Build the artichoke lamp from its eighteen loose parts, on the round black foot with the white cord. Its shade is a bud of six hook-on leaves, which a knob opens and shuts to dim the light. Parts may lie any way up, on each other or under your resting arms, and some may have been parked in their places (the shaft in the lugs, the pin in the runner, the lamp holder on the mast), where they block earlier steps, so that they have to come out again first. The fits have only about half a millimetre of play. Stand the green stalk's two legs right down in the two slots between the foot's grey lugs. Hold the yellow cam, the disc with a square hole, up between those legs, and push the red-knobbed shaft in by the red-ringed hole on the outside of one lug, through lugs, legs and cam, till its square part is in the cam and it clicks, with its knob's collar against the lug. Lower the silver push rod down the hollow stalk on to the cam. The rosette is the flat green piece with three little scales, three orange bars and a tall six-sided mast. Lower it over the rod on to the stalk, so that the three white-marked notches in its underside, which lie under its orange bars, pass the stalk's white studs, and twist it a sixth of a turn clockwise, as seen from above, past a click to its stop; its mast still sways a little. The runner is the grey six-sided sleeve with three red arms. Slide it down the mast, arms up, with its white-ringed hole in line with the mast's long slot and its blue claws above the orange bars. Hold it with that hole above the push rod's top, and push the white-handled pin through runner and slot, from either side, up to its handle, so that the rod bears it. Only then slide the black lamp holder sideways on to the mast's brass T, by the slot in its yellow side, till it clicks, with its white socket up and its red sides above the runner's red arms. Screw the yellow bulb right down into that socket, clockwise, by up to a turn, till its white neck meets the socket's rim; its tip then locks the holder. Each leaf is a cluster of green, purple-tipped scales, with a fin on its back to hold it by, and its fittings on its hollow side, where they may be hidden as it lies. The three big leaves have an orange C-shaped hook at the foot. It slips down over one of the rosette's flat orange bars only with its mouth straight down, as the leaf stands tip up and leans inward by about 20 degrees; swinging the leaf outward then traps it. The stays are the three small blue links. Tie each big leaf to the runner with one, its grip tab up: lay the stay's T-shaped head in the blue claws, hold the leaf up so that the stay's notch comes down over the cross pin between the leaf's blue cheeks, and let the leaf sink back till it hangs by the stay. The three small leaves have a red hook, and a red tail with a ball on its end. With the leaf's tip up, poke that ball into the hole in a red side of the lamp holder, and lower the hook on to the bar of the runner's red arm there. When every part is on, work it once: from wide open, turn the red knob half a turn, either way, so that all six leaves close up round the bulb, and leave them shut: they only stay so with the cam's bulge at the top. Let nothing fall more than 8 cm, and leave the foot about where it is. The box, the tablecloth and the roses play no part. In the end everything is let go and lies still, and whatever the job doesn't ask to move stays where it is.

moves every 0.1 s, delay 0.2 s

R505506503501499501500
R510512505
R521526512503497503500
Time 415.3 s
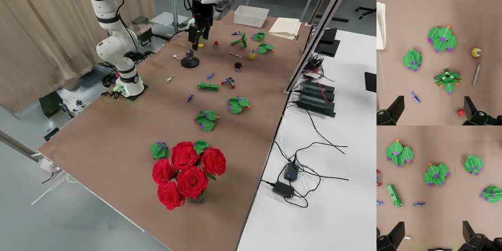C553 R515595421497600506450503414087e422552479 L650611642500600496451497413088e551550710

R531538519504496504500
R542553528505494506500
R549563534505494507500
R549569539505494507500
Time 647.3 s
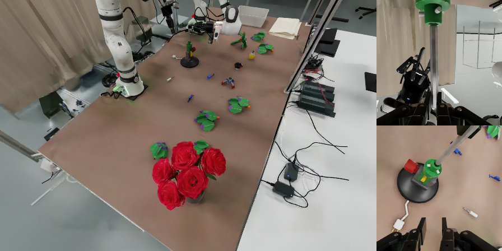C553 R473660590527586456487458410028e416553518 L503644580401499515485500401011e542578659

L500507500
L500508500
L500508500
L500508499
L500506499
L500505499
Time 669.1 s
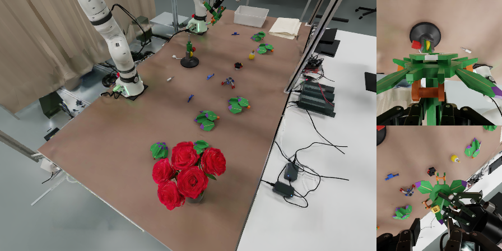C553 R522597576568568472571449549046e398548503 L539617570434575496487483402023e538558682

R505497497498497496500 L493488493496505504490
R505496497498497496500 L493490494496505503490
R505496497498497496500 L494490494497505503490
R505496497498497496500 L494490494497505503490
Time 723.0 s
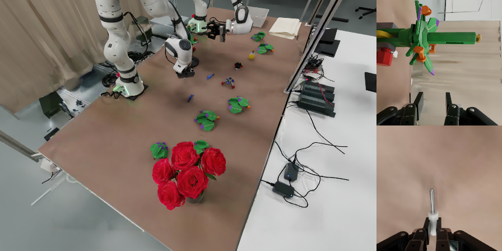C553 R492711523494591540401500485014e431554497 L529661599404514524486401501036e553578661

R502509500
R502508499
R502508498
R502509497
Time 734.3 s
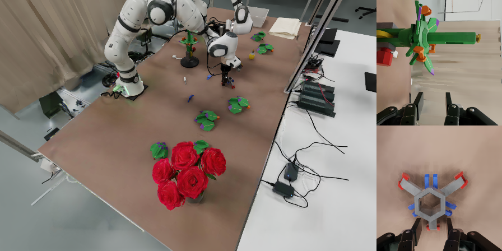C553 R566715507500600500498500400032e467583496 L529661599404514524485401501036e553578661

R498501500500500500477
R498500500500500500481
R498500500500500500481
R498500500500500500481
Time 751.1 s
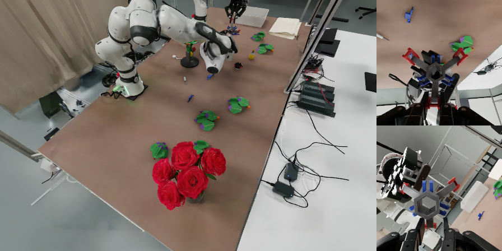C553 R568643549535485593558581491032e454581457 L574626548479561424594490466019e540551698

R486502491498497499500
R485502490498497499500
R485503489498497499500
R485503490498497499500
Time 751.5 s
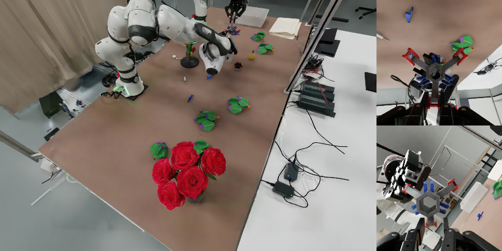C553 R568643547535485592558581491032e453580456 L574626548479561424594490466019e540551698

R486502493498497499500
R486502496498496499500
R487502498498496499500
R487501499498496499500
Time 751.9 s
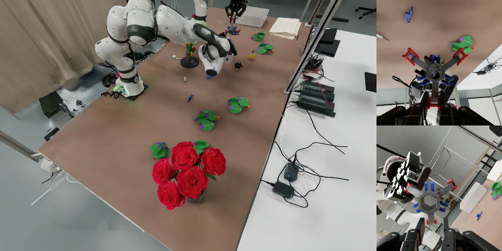C553 R567643545536485592558581491032e452580456 L574626547479561424594490466019e539551698

R488501499498496499500
R488501499498497499500
R488502499498497499500
R488502499498497499500
R489502499498497499500
R489501499498497499500
R489501498498497499500
R489501498498497499500
R489501498498497499500
R489501498498497499500
R484507503497495502500 L493498502500504498490
R480511507496493506500 L486496503500507495490
R470523517493489514500 L471493506499517487490
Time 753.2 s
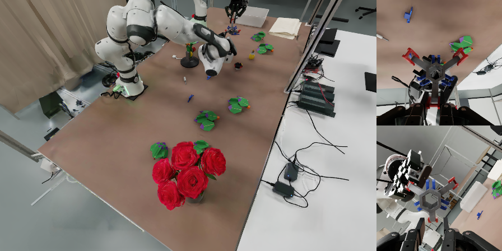C553 R565644545533486593558581491032e452579456 L574626547479561424593490465019e539551698

R462532524491486521500 L457489510498525480490
R451546530485483530500 L442483517497534473490
R443556533481482536500 L432479524496539468490
R436562530475483541500 L430477532494543465490
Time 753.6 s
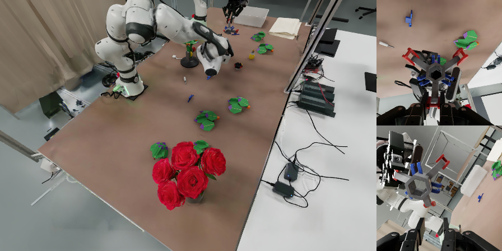C553 R553654551520499598541591493032e452577459 L562624547473565429578471444019e539551701

R432563524471485543500 L430479539494544464490
R429562512466489544500 L435485545493545463490
R428560502462492544500 L440489547493544463490
R429555490458497542500 L445495549492544462490
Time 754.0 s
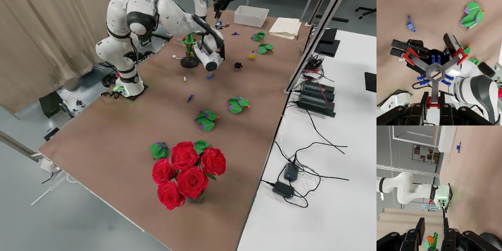C553 R534671558499525597506597475032e451572467 L545618552469571437537449423019e539549707

R432550481455500540500 L449500549492544462490
R438543471452506536500 L453505548492545461490
R443537465450510532500 L456508548492545461490
R451532459449516526500 L459512547492545462490
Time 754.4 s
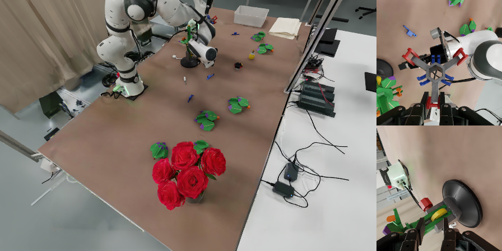C553 R511689553474561575463565434032e445563481 L527618564472580446471440425019e539548717

R457528455449519521500 L461515547491545462490
R466526454450523514506 L464516546491545463490
R472525454451525508506 L467516544491544464490
R480521459455527501505 L472514541491541467490
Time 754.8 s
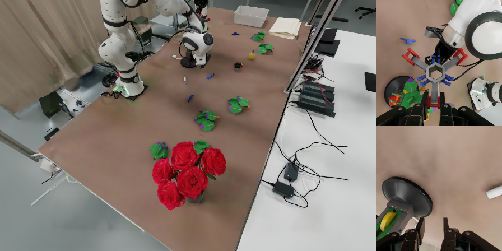C553 R499697540467583545441519422033e438558490 L517622573480585452427454450019e539548723

R486517464458527496500 L475512537492538469490
R491510472464527491500 L479510533492534473490
R495505478469527487500 L482508529493530476490
R498501487476525484500 L486506525493526480490
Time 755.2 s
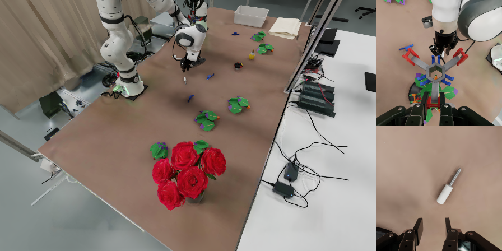C553 R494703527473596511420485441038e431554496 L509627583488588454403480486019e538548728

R499498494480523483500 L489505522494522483490
R499496500486519484500 L493506517495515489490
R499495505490516485500 L496508513495509493490
R499496507494513486500 L498506510496505496490
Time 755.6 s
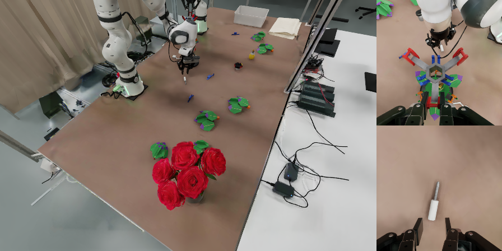C553 R493704523488599492406486469038e425552499 L505630587493588454400496508019e539548731

R499496508496511488500 L498503509496504497490e508502510
R499497508498507490500 L498499508496504497490e508502510
R499497508499505492500 L498497507496503498490
R500498507499502494500 L498496507496502499490
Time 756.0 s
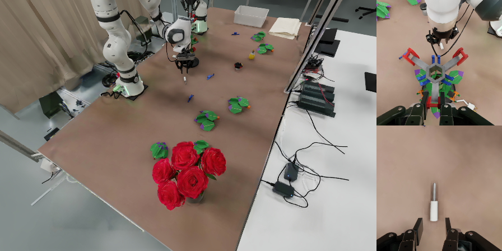C553 R492703524498599487402495483038e421551501 L505632588493588453401498511019e539548732

R501498507500500496500 L498496507496502499490
R501499507 L498496507496502499490
R501499507 L498496507496502499490
R501499507 L498497507497502499490
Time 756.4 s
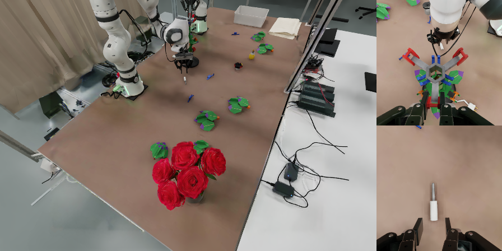C553 R492703524500599487401498485038e419550501 L505632588493588453401498511019e539548732

R501499507 L498497507497502499490
R501499507 L498497507497501500490
R501499507 L499497506
R501499506 L500498506
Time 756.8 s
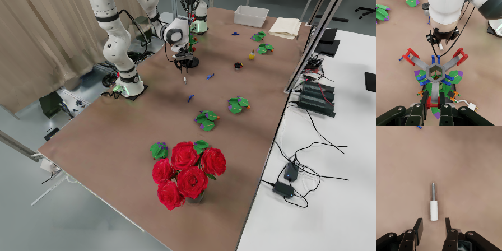C553 R492703525501599487401499485038e419550501 L505632588493588452401499512019e539548732

R500499504 L500498506
L499498505
L499497505
L499497505
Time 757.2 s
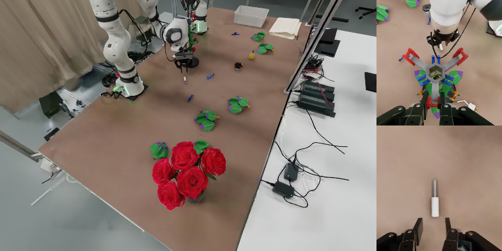C553 R492702526502599487401500484038e419550501 L505632589493588452401499512019e540549732

L499497505
L499498505
L499498505
L499498505
L499498504
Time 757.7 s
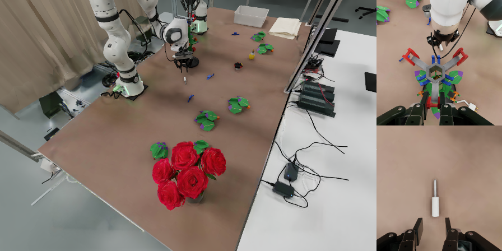C553 R492702526502599487401500484038e419550501 L505632589493587452401499513019e540549733

L499498504
L499499503
L499500503
hold
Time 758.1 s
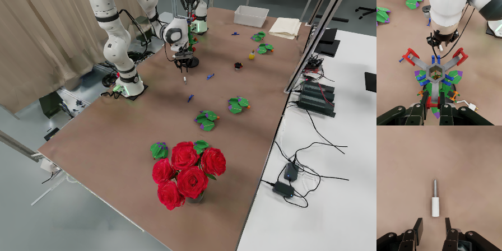C553 R492702526502599487401500484038e419550501 L505631590493587451401499513019e540549734

hold
hold
hold
R500509499
R500517498499501500500
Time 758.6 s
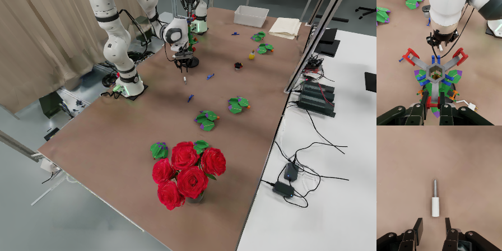C553 R492702526502599487401500484038e419550501 L505632590493587451401499513019e541549734

R500524498
R500530500
R500530503502501503500
R501529504503501504500
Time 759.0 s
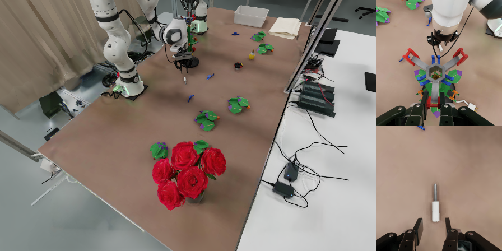C553 R492705524506599484401503484038e421551501 L505631590493587450401499513019e541549734

R502526505502501503500
R504523505502501503500
R505519506502501503500
R505518506502500503500
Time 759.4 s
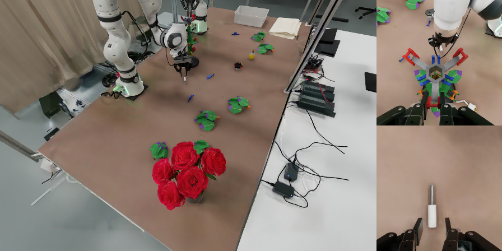C553 R491710523505599485401502485038e426552500 L505631590493587450401499513019e541549734

R506518506
R506520505
R505520505
R505518506501501503500
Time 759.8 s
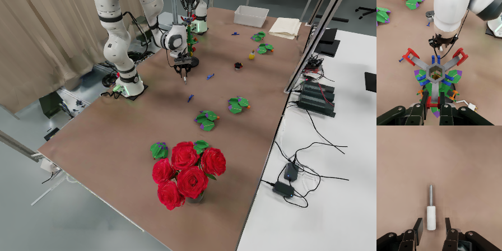C553 R492712523505599485401502484038e429553500 L505631590493587450401499513019e541549734

R505516506
R505513507
R505512506
R505511505
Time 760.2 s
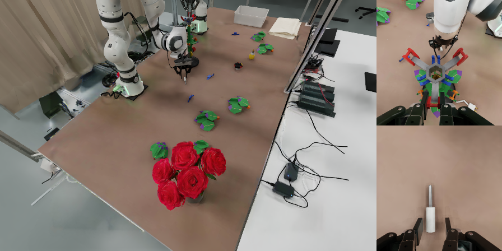C553 R492713523504599485401502485038e431554499 L505631590493587450401499513019e541549734

R505511505
R505511504
R505511504
R505511504
R504511504
R504511505
R503511504
R502510503
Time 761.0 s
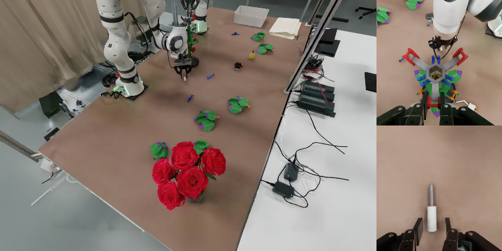C553 R492714523504599485401502485038e431554500 L505631590493587450401499513019e541549734

R502509503
R502509502
R502508502
R502508502
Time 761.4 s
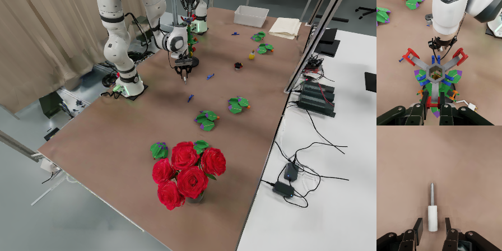C553 R492714524504599486401502485038e432555499 L505631590493587450401499513019e541549734

R502508502
R501509502
R501509502
R501508502
R501507502
R501505502
R501505501
R501505501
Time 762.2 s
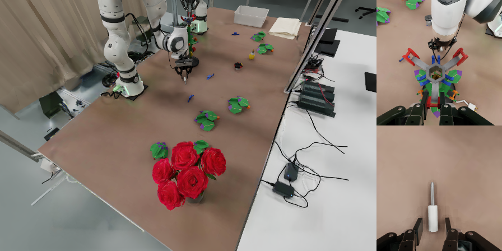C553 R492715524503599486401501485038e434555499 L505631590493587450401499513019e541549734

R501505501
R501505501
R501505501
R501504501
R501503501
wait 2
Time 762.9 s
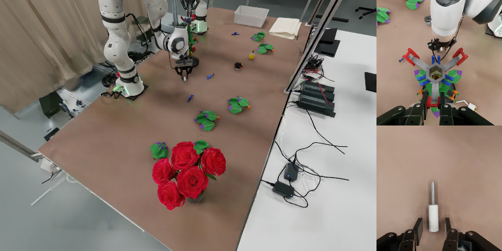C553 R493716525502599486401500485038e435556499 L505631590493587450401499513019e541549734

hold
hold
R499499498
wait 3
R500499499500500500462
R500499499500500500462
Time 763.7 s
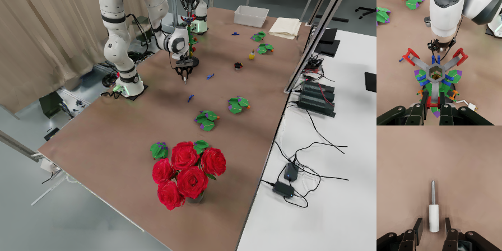C553 R493716525502599486401500485038e435556499 L505631590493587450401499513019e541549734

R500499499500500500464
R500499499500500500481
R500499499500500500486
R500499499500500500486
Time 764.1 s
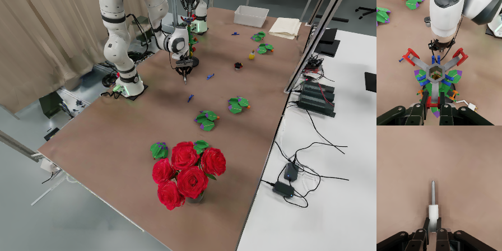C553 R493716524502599486401500485014e435556499 L505631590493587450401499513019e541549734

R500499499500500500486
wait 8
R499493501
R499487501
R500476496500496501490
R500466492499493503490
R499463482498484507490
R497464475498476511490
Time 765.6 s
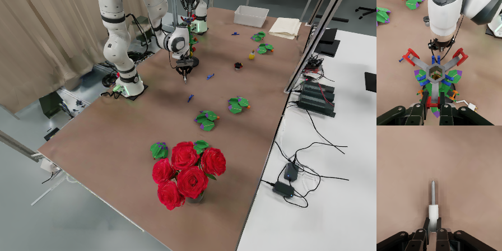C553 R493713524500599486402497483014e432555499 L505631590493587450401499513019e541549734

R493468475502470514490
R491472478505468516490
R489474486510466516490
R488475492513465517490
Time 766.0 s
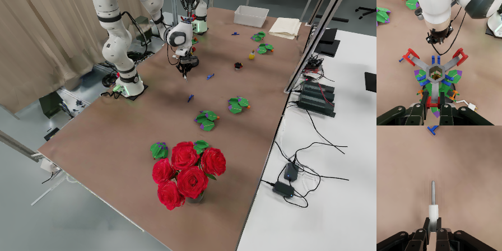C553 R492704516490598485412484456014e424552499 L505631590493587450401499513019e541549734

R487473500518464515490
R487472506521464514490
R488469512526463511490
R488467516529463509490
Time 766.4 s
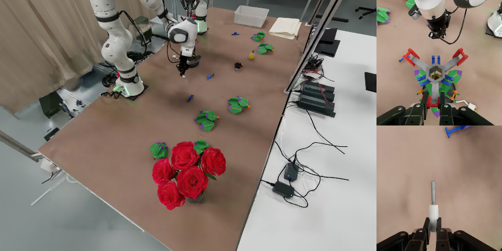C553 R487697514474596496443481420014e419550498 L505631590493587450401499513019e541549734

R490464521533463505490
R492462525536463503490
R494458530539463498490
R496455534541463495490
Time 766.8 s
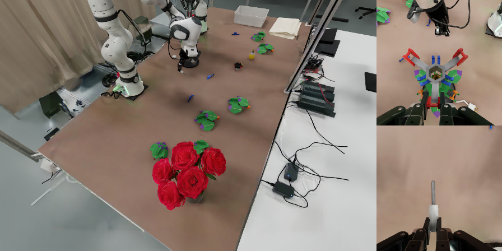C553 R483689519464593512476504403014e416549498 L505631590493587450401499513019e541549734

R499452537543464490490
R501449539543466487490
R504447541543469483490
R506446543542471481490
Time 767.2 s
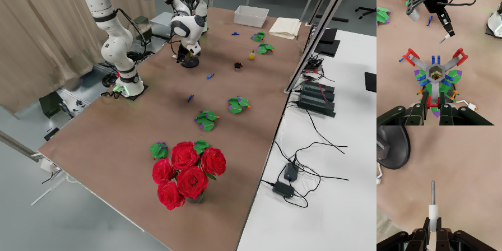C553 R481676529459584536516546412014e412549498 L505631590493587450401499513019e541549734

R509450546538475480490
R512454549533479481490
R514468551522487486490
R515480552513493491490
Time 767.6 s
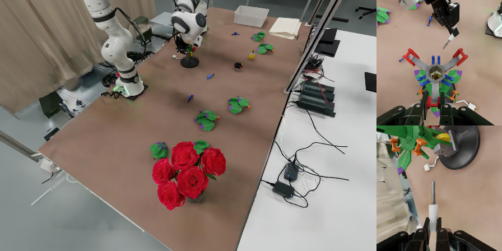C553 R483662542460572556548569446014e410548498 L505631590493587450401499513019e541549734

R513490547507498496490
R512496543504500498490
R513501535503501499490
R514503529502503500490
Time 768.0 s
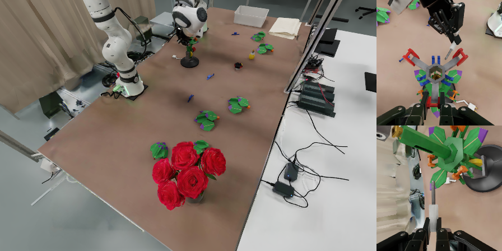C553 R484656556460569560558570457014e410548499 L505631590493587450401499513019e541549734

R514503521502503501490
R513503515502504501490
R512503511502504501490
R512503510502504501490
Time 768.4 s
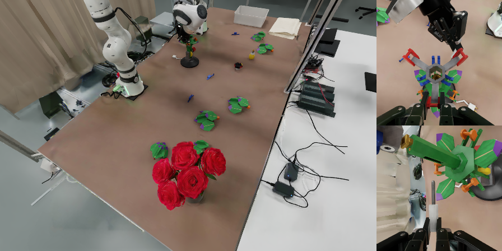C553 R485656560460569560558570458014e410549499 L505631590493587450401499513019e541549734

R511503509501504501490
R511503509501504501490
R511502509501504500490
R511502509501504500490
R511502509502504500490
R511502509502504501490
R511502509502504501490
R510502509501504501490
R510502509501504501490
R510502509501503501490
R510502509501503500490
R510502509501503500490
R510503509501503501490
R510503509501503501490
R510503509501503501490
R510503509501503501490
R510503509501503501490
R509502508502503500490
R507502506
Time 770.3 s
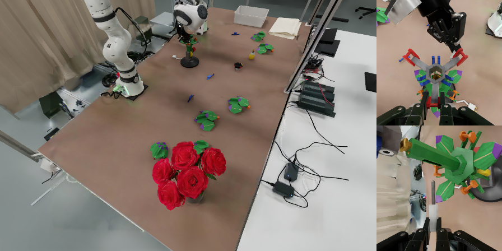C553 R487657561460569561557570458014e412549499 L505631590493587450401499513019e541549734

R504501502
R502500501
hold
hold
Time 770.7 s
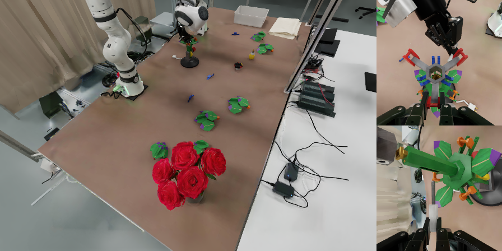C553 R488657562461568562556571458014e413549499 L505631590493587450401499513019e541549734

hold
hold
hold
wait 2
R499499498
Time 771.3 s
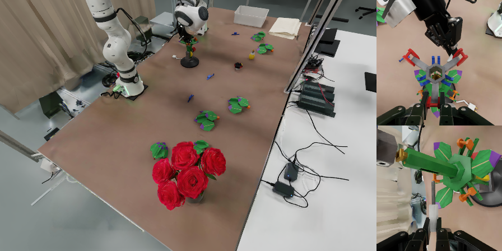C553 R488657562461568562556571458014e414549499 L505631590493587450401499513019e541549734

R499499498
R499499498 L500503499
L500506499
L500507499499501499490
L500509500
L501511501
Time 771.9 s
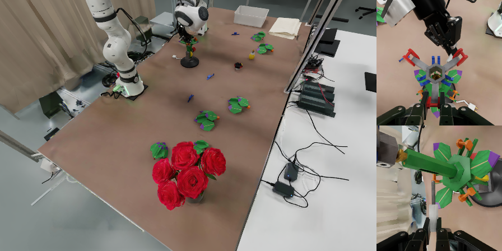C553 R488657562461568562556571457014e414549499 L504632590493587450401500513019e540549734

L501511502498500500490
L502508502
L503505503
L504503503
